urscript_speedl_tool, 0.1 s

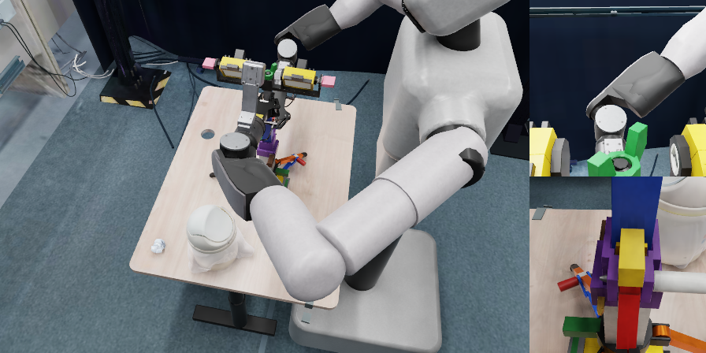R 25 930 854, -18 49 -85, -98 0 20, 0. L 7 712 773, 23 27 94, 97 -1 -24, 18. Camera 1121, 0 80 60, 100 0 0

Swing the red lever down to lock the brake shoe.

speedl(in_tool([-0.016, -0.003, 0.030, 0.00, 0.00, 0.00]), a=5) # right
rq_move(255) # right
speedl(in_tool([0.000, 0.000, 0.000, 0.00, 0.00, 0.00]), a=5) # left
rq_move(232) # left
